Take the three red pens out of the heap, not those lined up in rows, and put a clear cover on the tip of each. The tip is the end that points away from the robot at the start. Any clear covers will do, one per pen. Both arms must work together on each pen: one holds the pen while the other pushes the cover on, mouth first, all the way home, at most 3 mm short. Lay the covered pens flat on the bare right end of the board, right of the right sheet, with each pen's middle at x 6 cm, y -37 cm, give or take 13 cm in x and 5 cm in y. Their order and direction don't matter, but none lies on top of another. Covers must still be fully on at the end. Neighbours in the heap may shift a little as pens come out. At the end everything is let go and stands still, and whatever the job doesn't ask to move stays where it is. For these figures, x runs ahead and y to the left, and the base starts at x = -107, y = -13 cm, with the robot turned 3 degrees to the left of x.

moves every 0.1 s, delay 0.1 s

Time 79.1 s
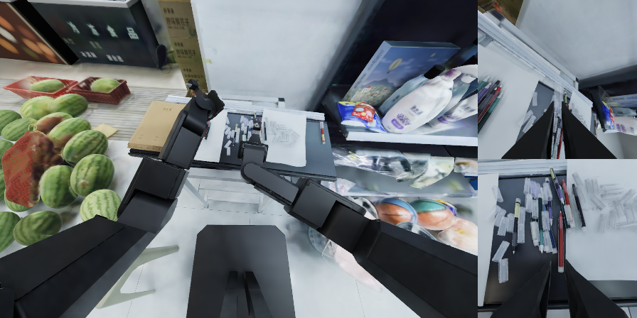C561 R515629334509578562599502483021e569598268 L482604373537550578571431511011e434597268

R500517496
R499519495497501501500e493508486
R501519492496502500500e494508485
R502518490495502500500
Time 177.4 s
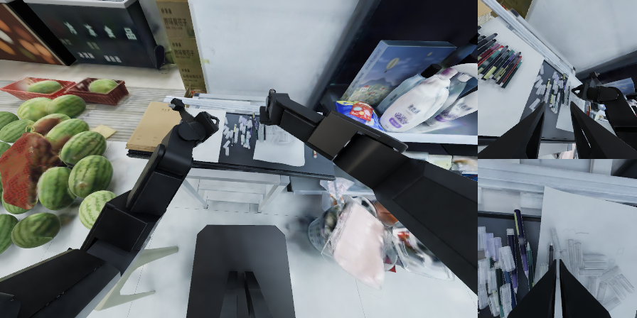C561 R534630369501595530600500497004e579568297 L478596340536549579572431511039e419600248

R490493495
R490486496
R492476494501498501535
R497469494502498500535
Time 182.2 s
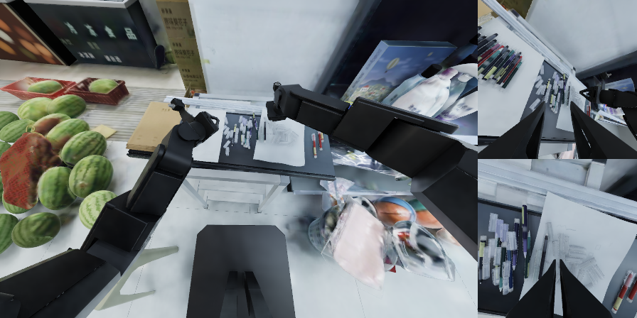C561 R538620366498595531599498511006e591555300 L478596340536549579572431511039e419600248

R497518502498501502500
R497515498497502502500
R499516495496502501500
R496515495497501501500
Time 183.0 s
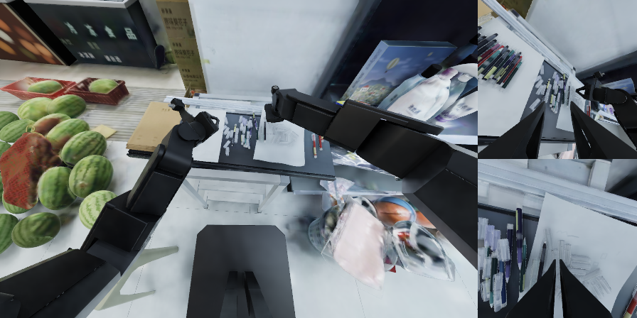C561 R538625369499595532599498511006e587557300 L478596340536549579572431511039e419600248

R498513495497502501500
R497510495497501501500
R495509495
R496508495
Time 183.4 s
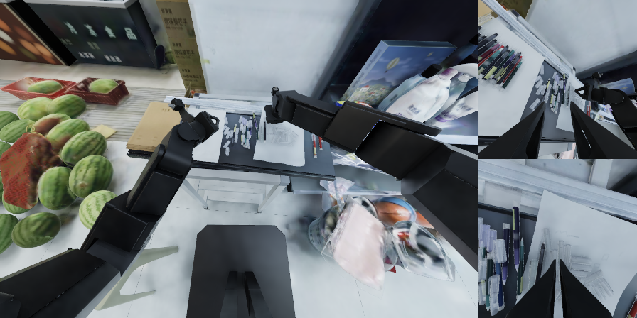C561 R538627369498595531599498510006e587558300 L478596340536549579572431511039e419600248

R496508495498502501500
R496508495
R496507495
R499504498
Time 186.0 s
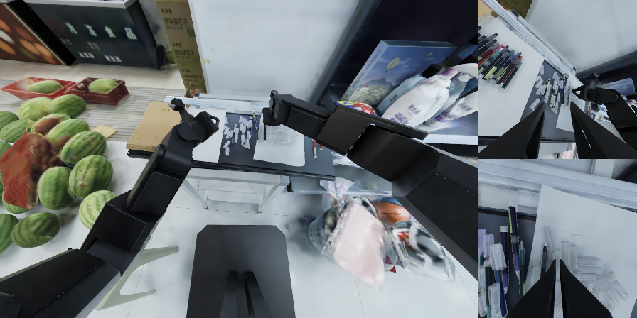C561 R536631369499595531600500503006e583561300 L478596340536549579572431511039e419600248

R490506493
R494506495499501500500
R499506496499503499500
R498507495498502499500
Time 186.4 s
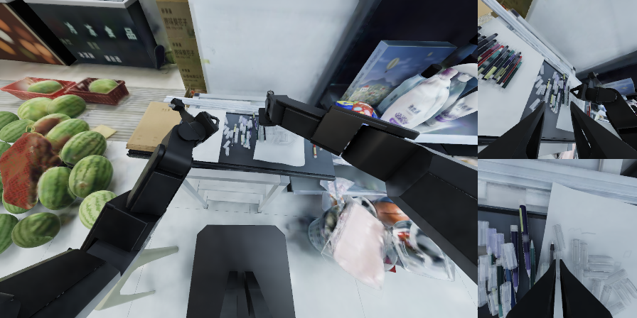C561 R532631368499595531600501501006e580562301 L478596340536549579572431511039e419600248

R497507495499501499500
R500506495
R500506495
R500506495
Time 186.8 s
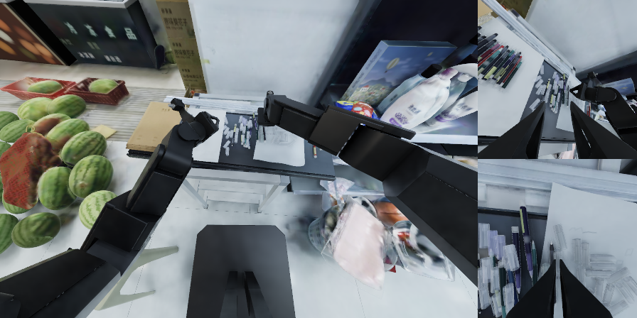C561 R531631368500595531600501499006e579562301 L478596340536549579572431511039e419600248

R500507495
R500506495
R501506495
R501506495
R500506496
R501506495
R501506495
R501506495
R501506495
R501506496
R501506496
R500502497
R499498499
R499494499
R499489500
R498480499
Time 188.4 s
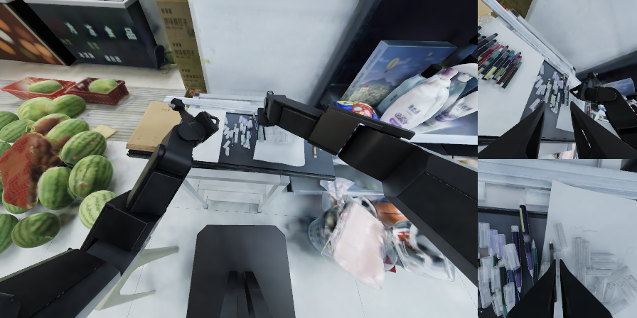C561 R531631368500596529600501498006e579562301 L478596340536549579572431511039e419600248

R499472499
R497462489503498500534
R501454482504499499534
R498459476505497500521
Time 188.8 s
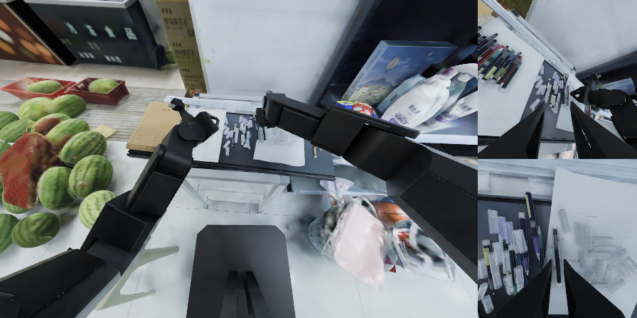C561 R530625361501597526600500496026e581561301 L478596340536549579572431511039e419600248

R493467474505496500500
R495475478503496500500
R497479476503496500500
R501479474503498499500
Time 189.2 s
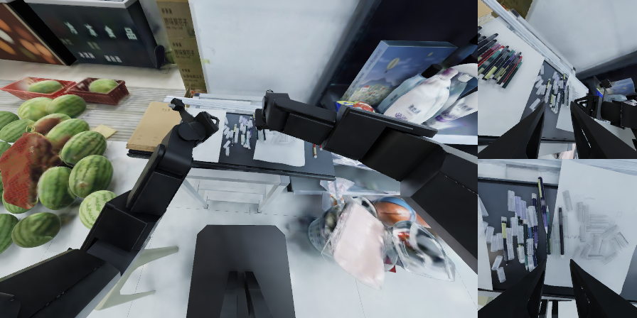C561 R527617350500596527600501497038e586559300 L478596340536549579572431511039e419600248

R500482476503498500500
R497484476503497500500
R499485476503498500500
R499487476502497499500
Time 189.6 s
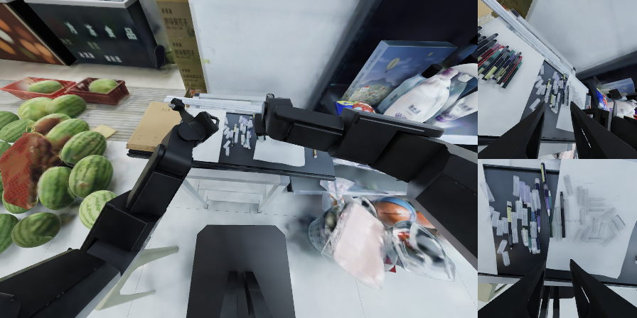C561 R525613339500596528600501497038e588559299 L478596340536549579572431511039e419600248

R501488486502498499500
R502489490503498499500
R503488492503499500500
R502489491503498500500
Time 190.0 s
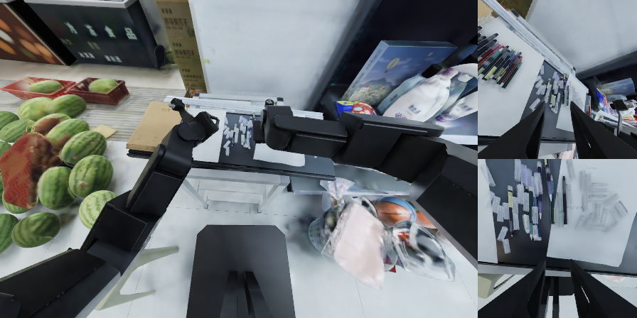C561 R523613331500596527600500498038e588559299 L478596340536549579572431511039e419600248

R504490494503499500500
R505491495
R505491498
R505491498
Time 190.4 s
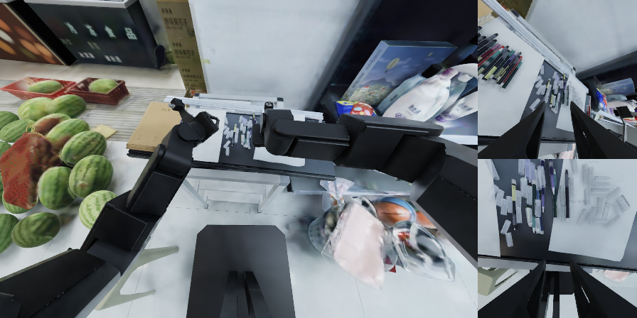C561 R522612327499596528600501499038e588559299 L478596340536549579572431511039e419600248

R505491498
R504491497
R504491499
R504491502
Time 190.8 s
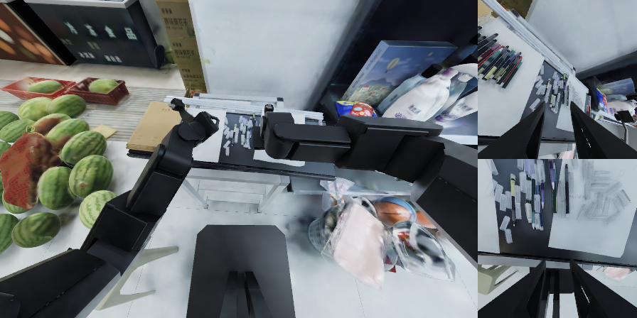C561 R522612325499596527600501498038e587559300 L478596340536549579572431511039e419600248

R505491504
R505491504
R505491505
R505493505
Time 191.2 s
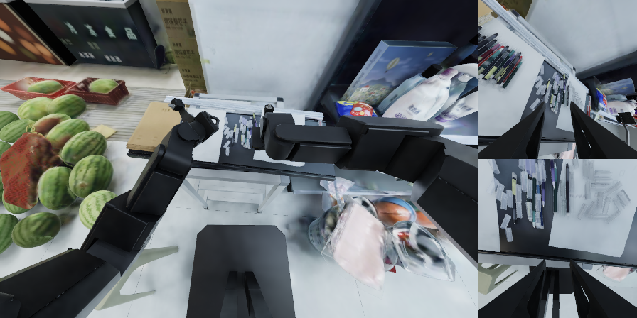C561 R522611324499596528600501499038e588558300 L478596340536549579572431511039e419600248

R504495504
R501497501
R500498501
hold
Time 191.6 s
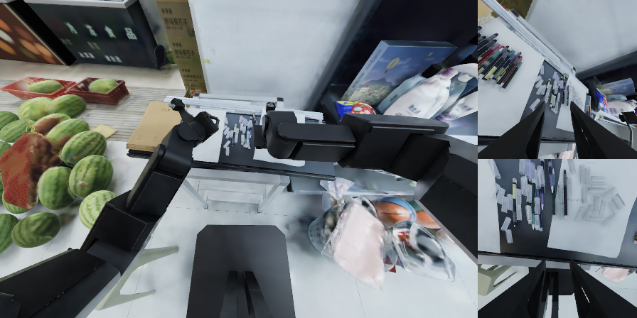C561 R523610325500596529600501499038e589557300 L478596340536549579572431511039e419600248

hold
hold
hold
hold
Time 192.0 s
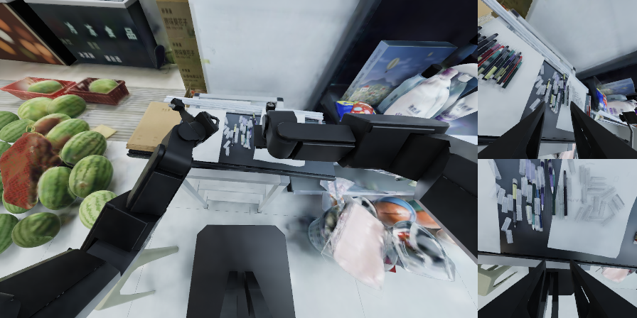C561 R523610325500596529600501499038e589557300 L478596340536549579572431511039e419600248

hold
hold
hold
hold
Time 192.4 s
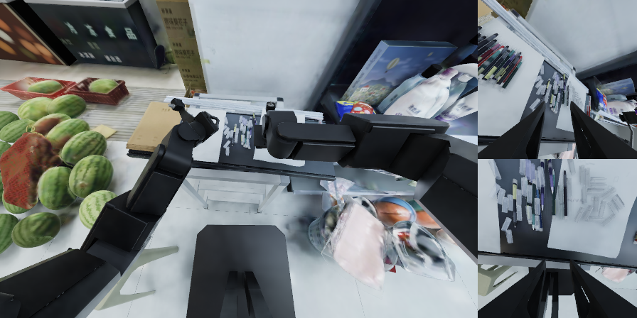C561 R523610325500596530600501499038e589557300 L478596340536549579572431511039e419600248

hold
hold
hold
hold
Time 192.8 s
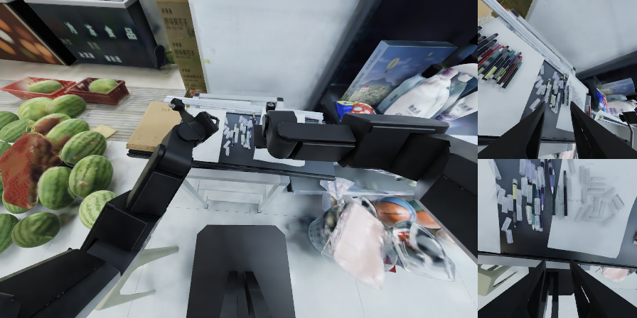C561 R523610325500596530600501499038e589557300 L478596340536549579572431511039e419600248

done
